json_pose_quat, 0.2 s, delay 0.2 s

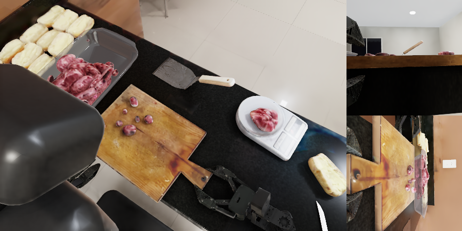R 288 -160 12, 5 97 -25, 100 -5 0, 63. L 151 142 15, 98 -19 1, 1 0 -100, 53. Camera 82 -196 763, 40 26 -88, 55 -84 0
{"right": {"position": [0.288, -0.160, 0.012], "rotation": [0.419, -0.573, -0.545, -0.446], "gripper": 0.063}, "left": {"position": [0.151, 0.142, 0.015], "rotation": [0.452, -0.446, 0.546, -0.546], "gripper": 0.053}}

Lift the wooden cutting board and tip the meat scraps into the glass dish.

{"right": {"position": [0.243, -0.160, 0.012], "rotation": [0.423, -0.571, -0.549, -0.440], "gripper": 0.022}, "left": {"position": [0.151, 0.143, 0.014], "rotation": [0.453, -0.449, 0.545, -0.545]}}
